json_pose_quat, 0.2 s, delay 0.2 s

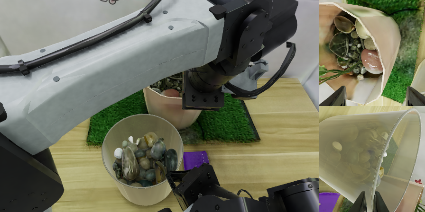R 100 50 149, 61 52 -60, 45 39 80, 10. L 262 0 226, 50 1 -87, -87 5 -50, 60. Camera -38 96 557, 61 -5 -79, -5 -100 3
{"right": {"position": [0.100, 0.050, 0.149], "rotation": [0.187, 0.371, 0.814, 0.407], "gripper": 0.010}, "left": {"position": [0.262, 0.000, 0.226], "rotation": [0.189, -0.666, 0.700, -0.174], "gripper": 0.060}}

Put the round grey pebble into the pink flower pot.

{"right": {"position": [0.100, 0.050, 0.148], "rotation": [0.188, 0.370, 0.814, 0.407], "gripper": 0.006}, "left": {"position": [0.224, 0.028, 0.224], "rotation": [0.046, -0.849, 0.483, -0.209], "gripper": 0.055}}
